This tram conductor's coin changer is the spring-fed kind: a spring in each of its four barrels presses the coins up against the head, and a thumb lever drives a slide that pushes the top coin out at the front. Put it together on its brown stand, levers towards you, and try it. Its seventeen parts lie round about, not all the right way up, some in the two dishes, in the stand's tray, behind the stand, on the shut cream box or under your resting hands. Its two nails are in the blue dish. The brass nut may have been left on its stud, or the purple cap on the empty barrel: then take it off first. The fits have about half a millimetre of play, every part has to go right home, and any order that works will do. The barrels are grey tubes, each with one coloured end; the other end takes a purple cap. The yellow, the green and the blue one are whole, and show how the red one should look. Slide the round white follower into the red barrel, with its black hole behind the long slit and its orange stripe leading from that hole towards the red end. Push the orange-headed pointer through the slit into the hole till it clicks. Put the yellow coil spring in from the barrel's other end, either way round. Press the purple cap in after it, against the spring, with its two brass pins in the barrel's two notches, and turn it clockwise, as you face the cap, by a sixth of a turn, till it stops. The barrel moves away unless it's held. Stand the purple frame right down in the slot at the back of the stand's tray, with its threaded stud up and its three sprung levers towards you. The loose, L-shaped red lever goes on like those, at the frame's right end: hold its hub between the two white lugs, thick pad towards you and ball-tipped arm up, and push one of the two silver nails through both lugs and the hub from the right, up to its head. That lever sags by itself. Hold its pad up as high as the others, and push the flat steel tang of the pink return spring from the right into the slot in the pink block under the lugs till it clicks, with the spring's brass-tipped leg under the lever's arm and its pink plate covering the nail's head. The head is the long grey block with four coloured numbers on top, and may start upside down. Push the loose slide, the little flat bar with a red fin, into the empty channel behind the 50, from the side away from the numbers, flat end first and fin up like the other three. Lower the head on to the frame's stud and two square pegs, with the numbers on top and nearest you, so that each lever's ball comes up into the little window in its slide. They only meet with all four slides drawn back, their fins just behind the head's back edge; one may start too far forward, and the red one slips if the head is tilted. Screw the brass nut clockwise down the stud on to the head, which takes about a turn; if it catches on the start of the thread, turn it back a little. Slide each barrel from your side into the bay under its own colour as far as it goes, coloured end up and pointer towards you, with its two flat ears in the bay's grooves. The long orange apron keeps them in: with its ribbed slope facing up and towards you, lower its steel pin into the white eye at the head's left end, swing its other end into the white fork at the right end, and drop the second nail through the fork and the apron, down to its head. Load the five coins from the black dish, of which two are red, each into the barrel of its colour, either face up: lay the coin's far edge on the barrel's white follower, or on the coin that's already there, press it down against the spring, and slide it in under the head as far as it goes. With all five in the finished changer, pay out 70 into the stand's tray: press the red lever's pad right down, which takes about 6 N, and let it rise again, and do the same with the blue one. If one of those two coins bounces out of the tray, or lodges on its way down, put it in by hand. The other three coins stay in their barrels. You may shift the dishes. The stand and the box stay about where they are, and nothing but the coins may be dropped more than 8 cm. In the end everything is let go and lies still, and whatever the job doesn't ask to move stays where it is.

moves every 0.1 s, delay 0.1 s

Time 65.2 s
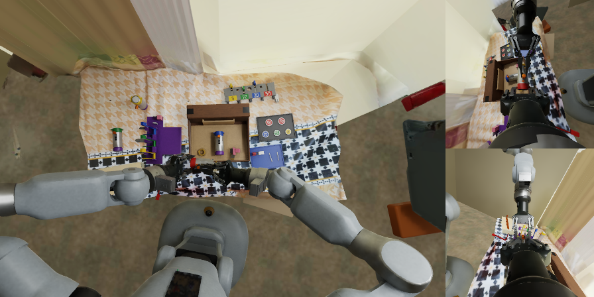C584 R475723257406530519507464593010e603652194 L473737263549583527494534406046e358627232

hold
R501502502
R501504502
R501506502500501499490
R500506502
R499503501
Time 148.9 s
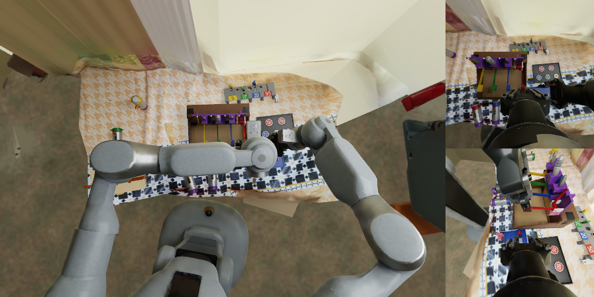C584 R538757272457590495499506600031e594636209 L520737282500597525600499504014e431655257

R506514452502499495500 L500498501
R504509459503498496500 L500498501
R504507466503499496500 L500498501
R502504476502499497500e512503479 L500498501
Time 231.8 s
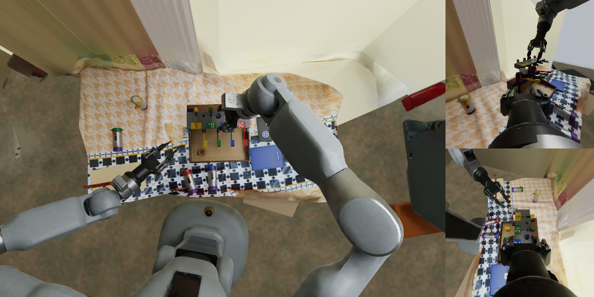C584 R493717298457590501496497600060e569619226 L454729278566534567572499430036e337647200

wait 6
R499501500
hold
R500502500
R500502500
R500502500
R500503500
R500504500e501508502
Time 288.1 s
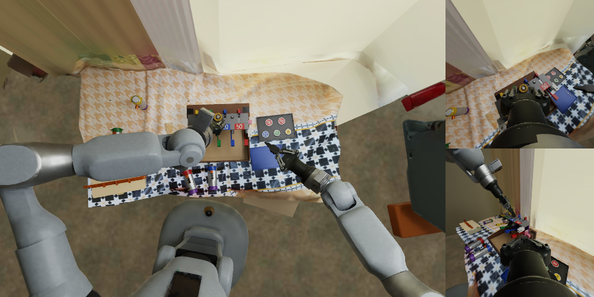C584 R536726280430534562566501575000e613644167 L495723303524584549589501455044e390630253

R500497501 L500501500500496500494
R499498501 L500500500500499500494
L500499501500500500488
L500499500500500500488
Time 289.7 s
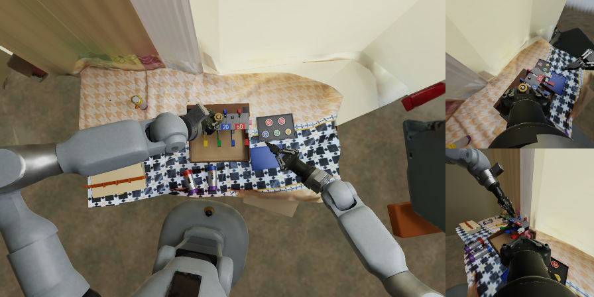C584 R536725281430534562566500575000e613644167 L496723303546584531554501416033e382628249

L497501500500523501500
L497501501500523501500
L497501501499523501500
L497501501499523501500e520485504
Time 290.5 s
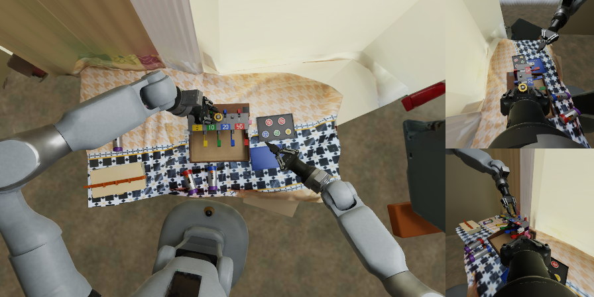C584 R536725281430534562566500575000e613644167 L495723302553584493484502401033e395620253

L498500503500523501500
L498500503500523501500e526517509
L498500503500522501500e525519508
L498500504500520500500
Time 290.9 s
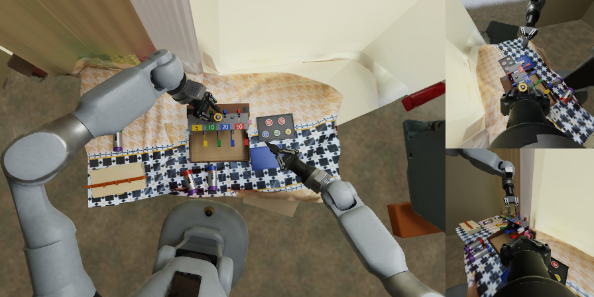C584 R536725281430534562566500575000e613644167 L495724301547585475451501413033e405624256

L498500504500514500500
L498500504500509500500
L498500504500504500500
L498500504
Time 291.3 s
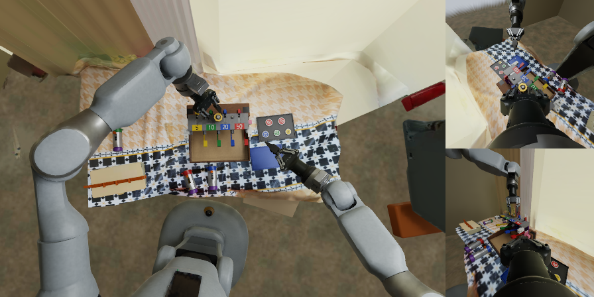C584 R536725281430534562566500575000e613644167 L495724301542584467437501422033e412628258

L499500503
L498500502
L498500502
L499500502
L499500502
L498500502
L498500502
L499500502
L499500502
L498500502
L498500502
L499500502501500501514
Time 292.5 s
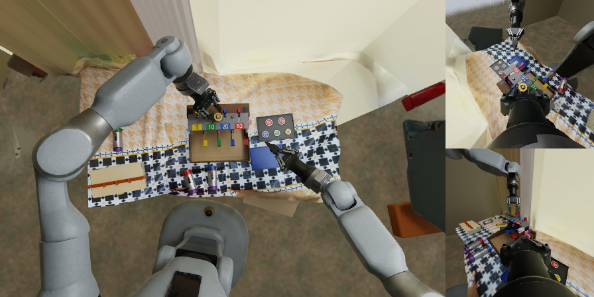C584 R536725281430534562566500575000e613644167 L495724301542584467438501422033e413629258

L498500502501500501512
L499499501500500500508
hold
hold
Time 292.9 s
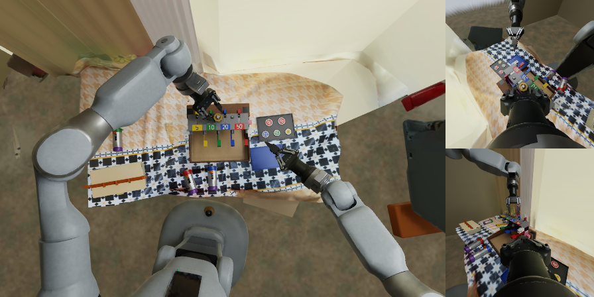C584 R536725281430534562566500575000e613644167 L495724302542585467438501422043e412628257

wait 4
L500498501500491500500
L500495501500482500500
L498493498500475500500
L501493495500470499500
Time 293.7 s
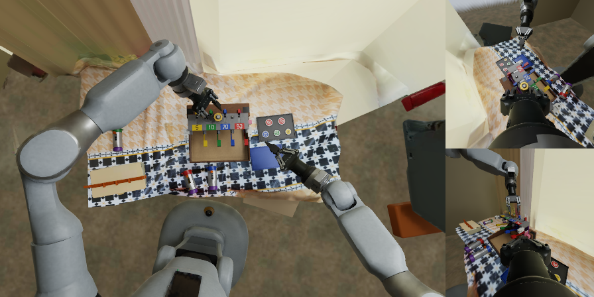C584 R536725281430534562566500575000e613644167 L494722304549585479459501409043e403625255

L502495493500469499500
L503495493500469499500e459502488
L504496493500470499500e464508489
L505497494500470499500
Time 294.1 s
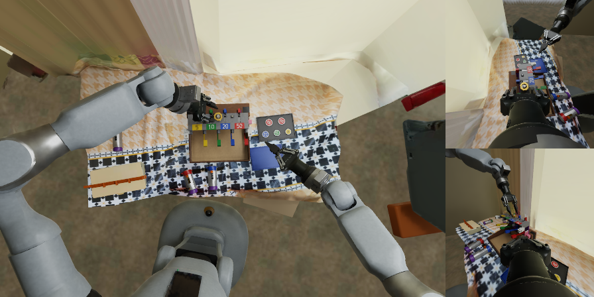C584 R536725281430534562566500575000e613644167 L494721304554584505508501400044e387623251

L504498494500469499500
L502499493500469499500
L501502491499470500500e497506500
L502501492500470500500e508499504
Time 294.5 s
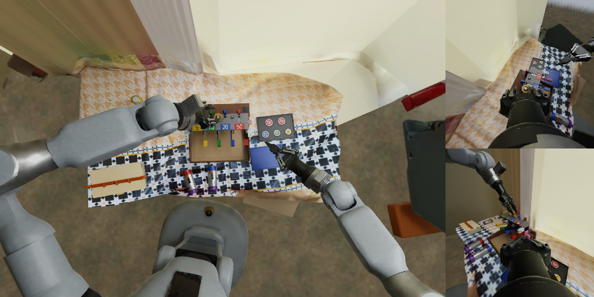C584 R536725281430534562566500575000e613644167 L494721304546584530555500416044e381628249

L502500496501470501500
L502502495500470500500
L503504495500470500500
L501506496500470500500
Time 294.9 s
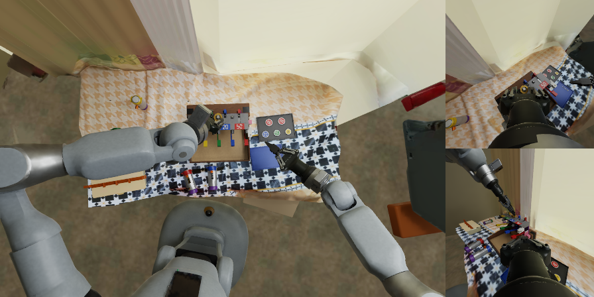C584 R536725281430534562566500575000e613644167 L494721305526583548587500452044e389629252

L502506496500475500500
L501506498500478500500
L501503501500484500500e519513506
L502502500500490500500e512511504
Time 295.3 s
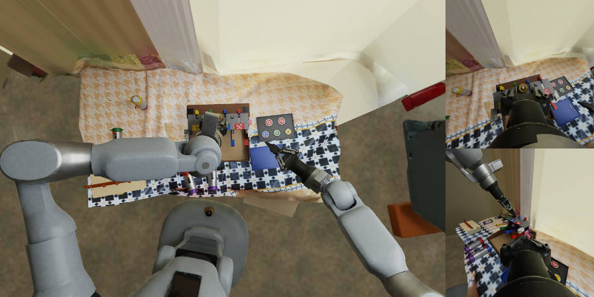C584 R536725281430534562566500575000e613644167 L494723303510583554598500482044e399632256

L500502501500495500495
L501501499500499500495
L499500500500500500492
L500500500500500500492
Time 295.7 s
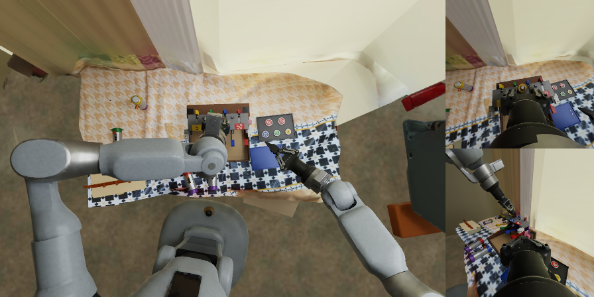C584 R536725281430534562566500575000e613644167 L494723304508583555599500486038e401634257

L500500499500500500492
L500500499500500500492
L501500499500500500492
L501500499500501500495
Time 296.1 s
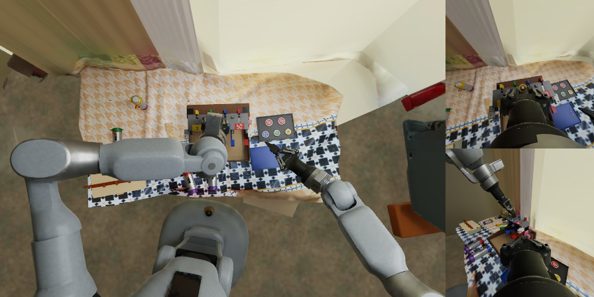C584 R536725281430534562566500575000e613644167 L494723304507583555599500487032e401634256

L500500499500501500495
L501500499500508500506
L501501499500516500500
L501501498499521500500
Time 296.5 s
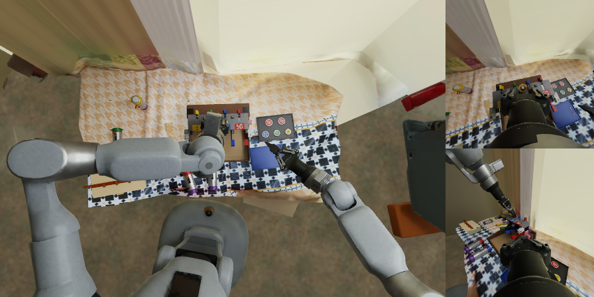C584 R536725281430534562566500575000e613644167 L494723304514583554597500475032e397633255

L500501497499523501500
L500501498500523500500
L499501498500523500500e475501491
L499501498500523501500e479499492
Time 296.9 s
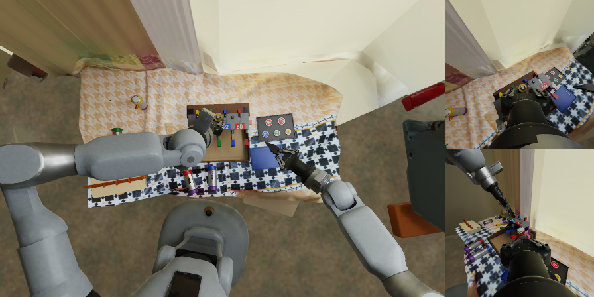C584 R536725281430534562566500575000e613644167 L495723303531583546582501443032e387632252

L499501499500523501500
L498501499500523500500
L498501499499522500500
L498501500499522501500e500480497
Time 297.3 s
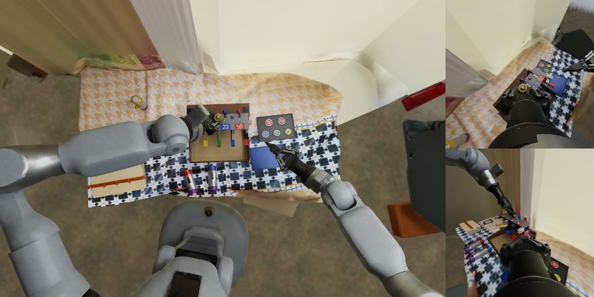C584 R536725281430534562566500575000e613644167 L496724303545583532557501418032e382630250

L497501500499522501500e506474499
L497501501500523501500
L497501501500523501500
L497501501500522501500
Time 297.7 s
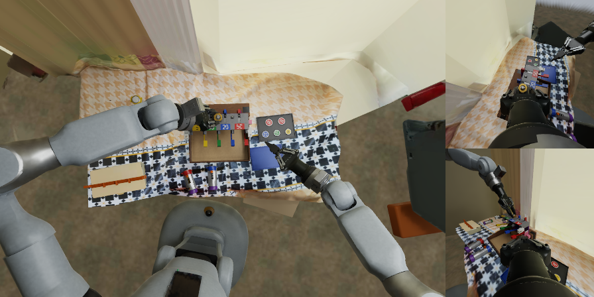C584 R536725281430534562566500575000e613644167 L496724302553584515525501403032e384624250

L497501501500522501500e521485505
L497501502500522501500e524488506
L496501502500523502500
L497501502500523501500
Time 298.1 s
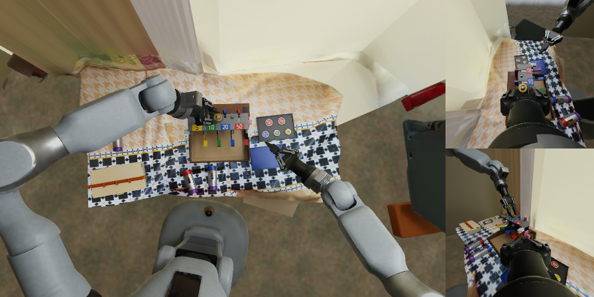C584 R536725281430534562566500575000e613644167 L496724302554584496490502400032e393620252

L497501503500522501500
L497501503500522501500
L497501504500522501500e526517509
L497501504500520501500e525519508
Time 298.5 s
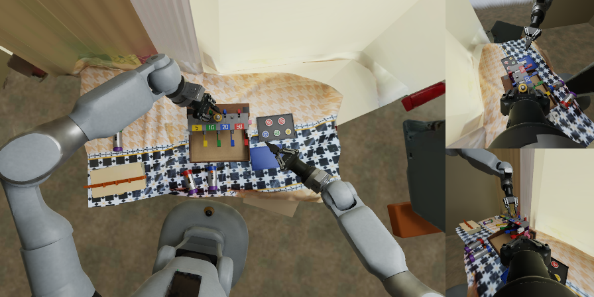C584 R536725281430534562566500575000e613644167 L495724301549584478457501410032e403623255

L498500504500519501500
L498500504500514501500
L498500505500508501500
L498500504501503500500
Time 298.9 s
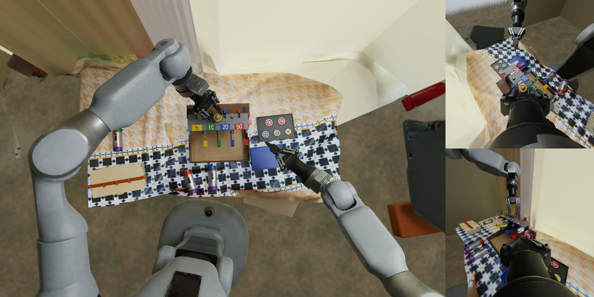C584 R536725281430534562566500575000e613644167 L495724301542584467438500422032e412628258

L498500504
L498501503
L498500502
L498500502
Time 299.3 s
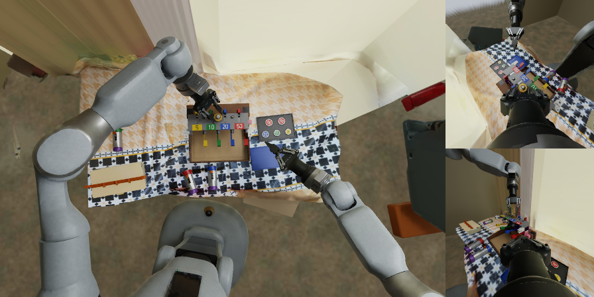C584 R536725281430534562566500575000e613644167 L495724301542585467438501422032e413629258

L498500502
L498500502
L498500502
L498500502
L498500502
L498500502
L498500502
L498500502
L498500502500500500514
L498500502500500500511
L500500500500500500508
L502501497
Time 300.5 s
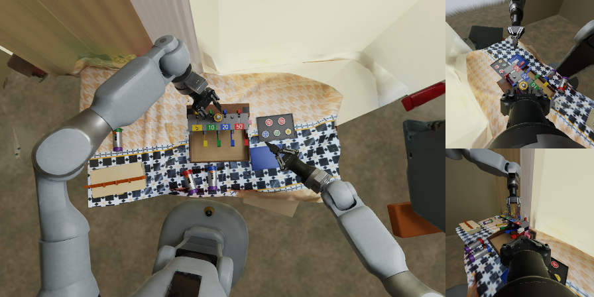C584 R536725281430534562566500575000e613644167 L494724302542585468438501422043e412629258

L503500497
L503500498
L503500498
L503500497
L503500497
L503497497499493500500
L502493498499485499500
L501492496499478499500
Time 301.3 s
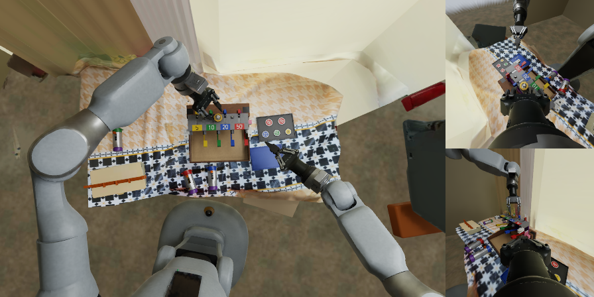C584 R536725281430534562566500575000e613644167 L494723304546585473448501415043e407627256

L502494493499473499500
L505496490499472499500
L506498489499472499500
L507498490500472499500e465507490
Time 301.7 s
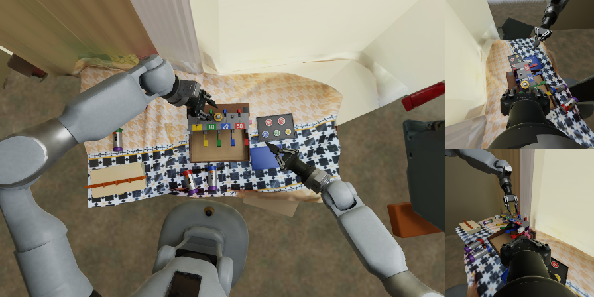C584 R536725281430534562566500575000e613644167 L493722305553585496490501400044e392623252

L508498490500473498500e470511491
L509500491500474498500
L506503493500474499500
L504506493499478499500
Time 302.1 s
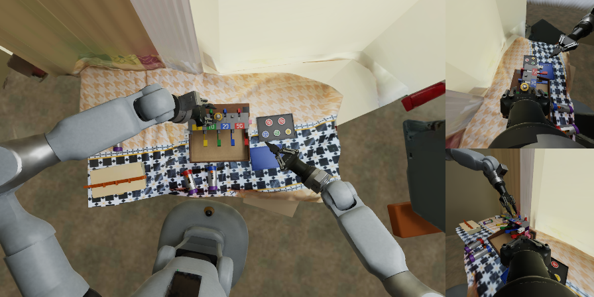C584 R536725281430534562566500575000e613644167 L494721304551584519533502406044e382625249

L503508492499482499500e500501500
L503507493499488500500e506491501
L502505494500493501500
L503502496500496500494
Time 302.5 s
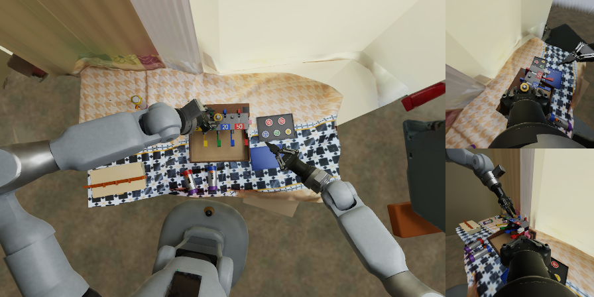C584 R536725281430534562566500575000e613644167 L494724304546584529552501415044e381626249

L503502496500500500494e504495501
L503502496499501500488e504495501
L501501497499500500488
L501501498499500500488
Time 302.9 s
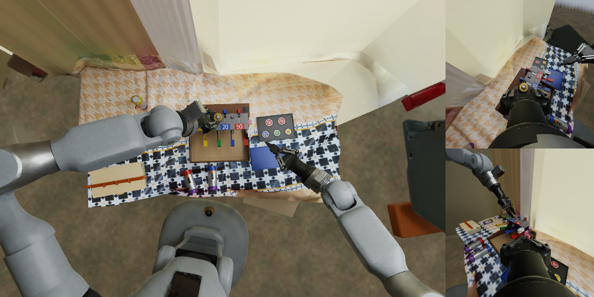C584 R536725281430534562566500575000e613644167 L495724303546584529552500415032e382625249

L501501499500500500488
L501501499500500500488
L500501499500500501494
L500501499500500501494
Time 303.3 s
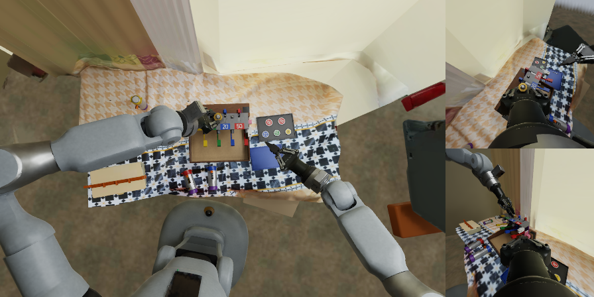C584 R536725281430534562566500575000e613644167 L495724303546584529552500415030e382625249

L500501499500500500494
L501501499500500500504
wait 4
L500501499500508500500
L499501499500516501500
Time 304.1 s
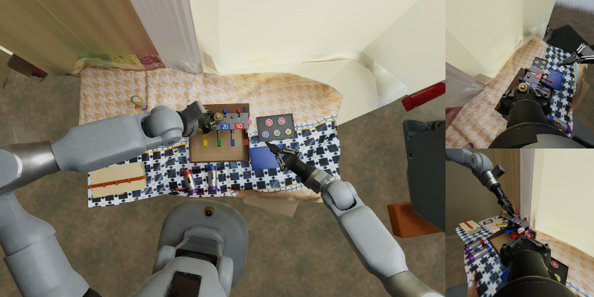C584 R536725281430534562566500575000e613644167 L495724302548584527547501412030e383624249

L497501501499520501500e510483501
L499500501499522501500e516479502
L498501502500522501500
L498500502500523501500
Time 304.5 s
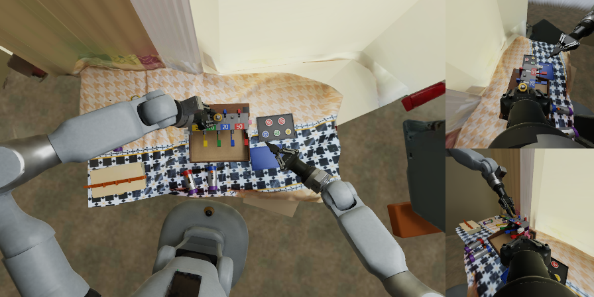C584 R536725281430534562566500575000e613644167 L495724302553584510517501401030e387620250

L498500502500523501500
L499500503500522501500
L499500503499522500500
L499500503499523500500
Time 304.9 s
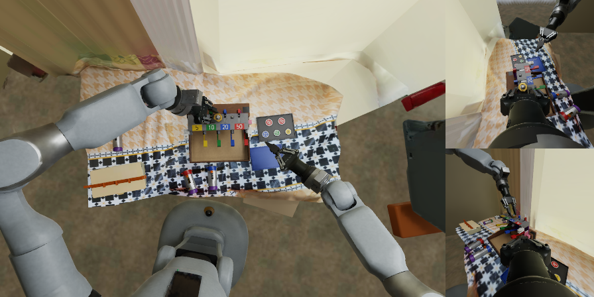C584 R536725281430534562566500575000e613644167 L495724302553585491481501402030e396619253

L498500504500523501500
L499500504500523501500
L499500504500521500500e525519508
L498500504500519500500e524521506
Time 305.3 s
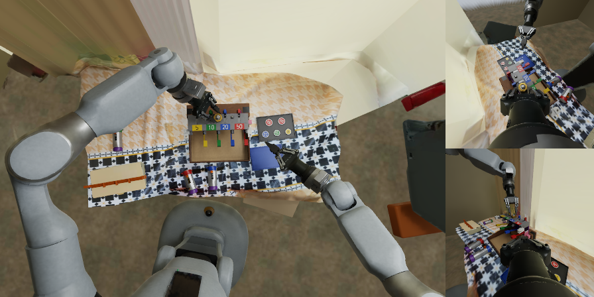C584 R536725281430534562566500575000e613644167 L495724301546585473448501414030e407624256

L499500504500513500500
L499500504500509501500
L499499503500504500500
L499500503
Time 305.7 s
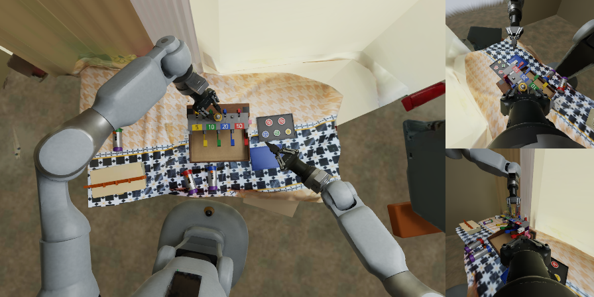C584 R536725281430534562566500575000e613644167 L495724301541585466436501423030e414629258

hold
hold
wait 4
L499499501501500500514
L499499501501500500514
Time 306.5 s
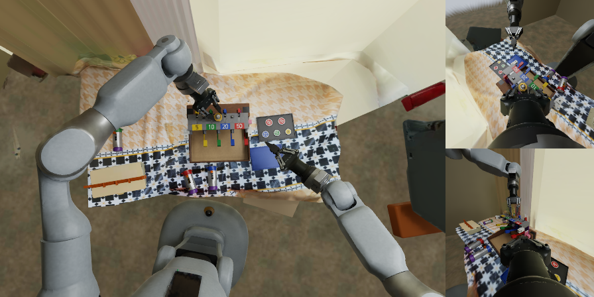C584 R536725281430534562566500575000e613644167 L494725302541585467436501423033e414629258

L500499499500500501510
L502500496
L502500496
L501500496
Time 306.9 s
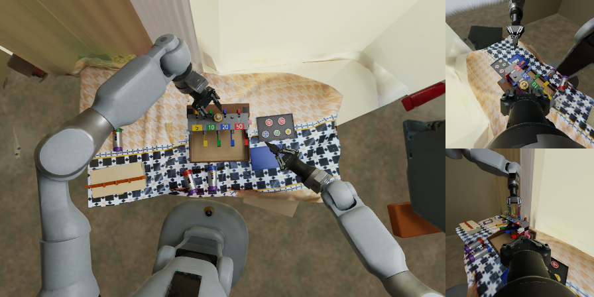C584 R536725281430534562566500575000e613644167 L494724303542585468437502422043e413628258

L501500495
L501500495
L501501495
L502498495499493500500
L502495494498485499500
L502492493498477499500
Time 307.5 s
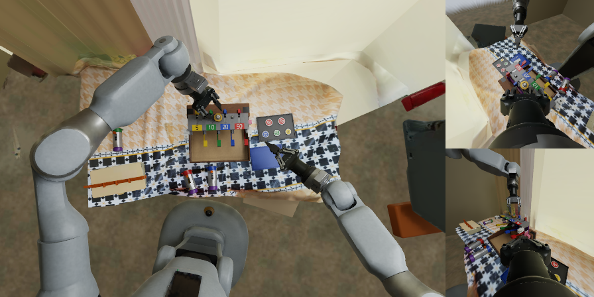C584 R536725281430534562566500575000e613644167 L494723304545585473447501415043e408626256

L503493491499472499500
L505494489499471499500
L506495489499471499500e459500488
L508495489500471499500e463506489
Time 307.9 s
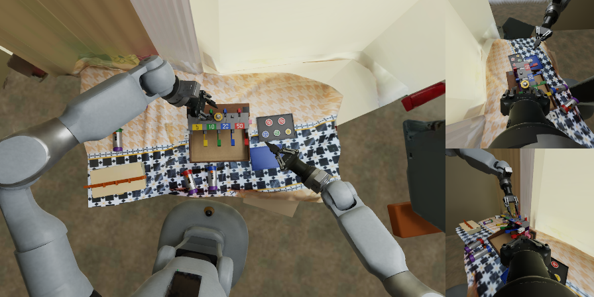C584 R536725281430534562566500575000e613644167 L492723305552585496492501400044e392622252

L510495490500471498500
L510495491500472498500
L508496492501472498500
L505500493501472499500e493506498
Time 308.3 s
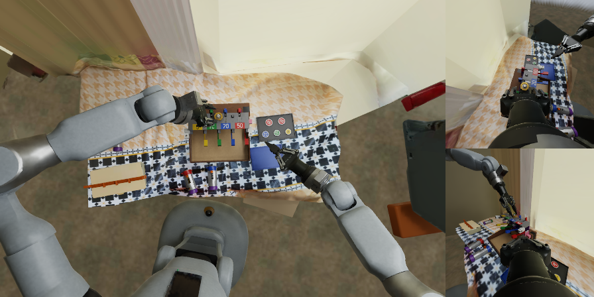C584 R536725281430534562566500575000e613644167 L494722305550584521538501408045e382626249

L504503493500472499500e503501502
L503504493500477500500
L504506493500481500500
L504506493500487500500
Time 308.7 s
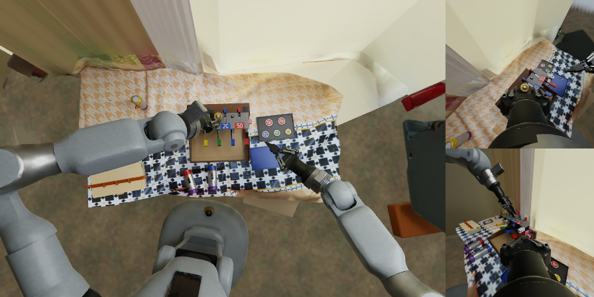C584 R536725281430534562566500575000e613644167 L494723305539583540571501429044e383627250

L503506492499492500500e513489503
L502505492498497500495e509488502
L500504494499501501495
L501503494499501501490
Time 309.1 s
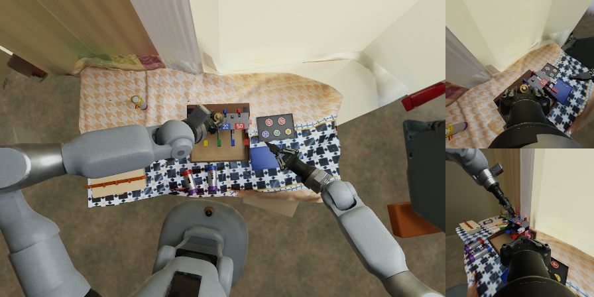C584 R536725281430534562566500575000e613644167 L494723305536583542576500435040e386626251

L501503494499501501490
L500503495500501501490
L500503496500501500490
L499503497499500500490
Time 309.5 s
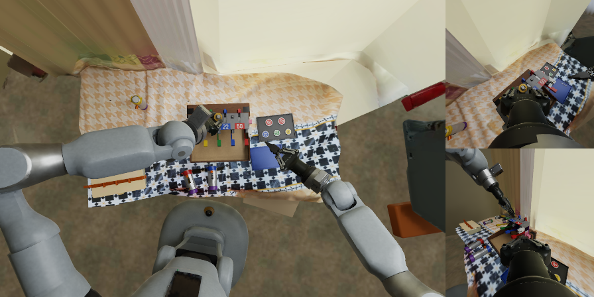C584 R536725281430534562566500575000e613644167 L495724304536583542575500434031e386626251

L498502497499500501490
L499502497499500501495
L499503497500500501495
L499503498500507501495
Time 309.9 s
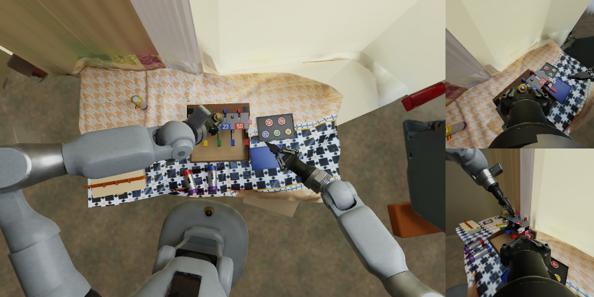C584 R536725281430534562566500575000e613644167 L495724304536583542576500435031e385626251

L499503497500514501505
L498503497499517500500
L498503497499518501500e500483496
L497503498499518501500e505478497
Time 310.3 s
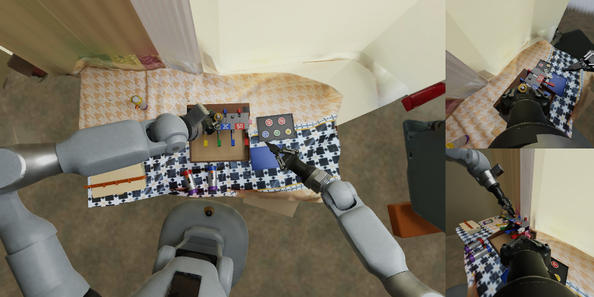C584 R536725281430534562566500575000e613644167 L496724303545583532558500418031e384624249

L497503499500519502500
L497502499499519501500
L497502499499519501500
L497502499499518501500e516484502
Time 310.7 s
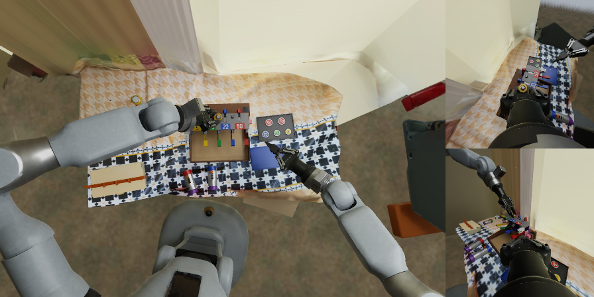C584 R536725281430534562566500575000e613644167 L496724303552583518531501405031e386619249

L497502499500518502500e519484502
L496502500500519502500
L497502500499518501500
L497502501500517501500
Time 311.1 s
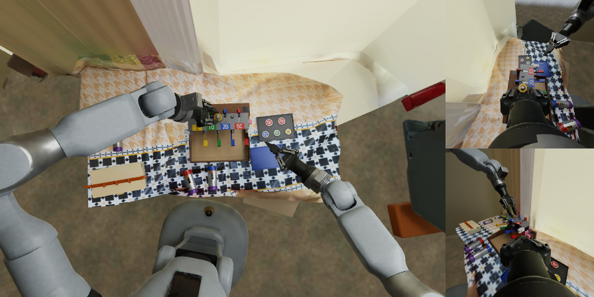C584 R536725281430534562566500575000e613644167 L496724302555584503504501400031e392615251

L498502501500516501500
L498502501500512501500
L497502502500508501500
L498502500500504501500
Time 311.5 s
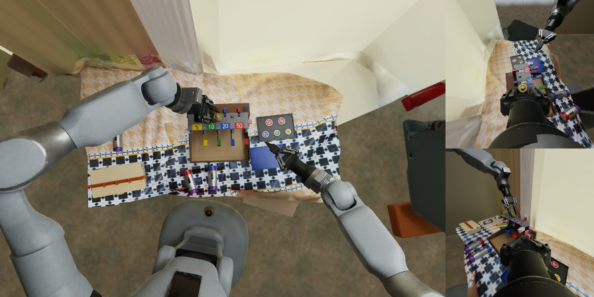C584 R536725281430534562566500575000e613644167 L496724302554584493485501401031e397616252

L498502500
L498502500
L498502500
L498502500
L498502499
L498502499
L498502500
L498502500
L498502500
L498502500
L498502499
L498502499
L498502499500504501500
L497503499500508501500
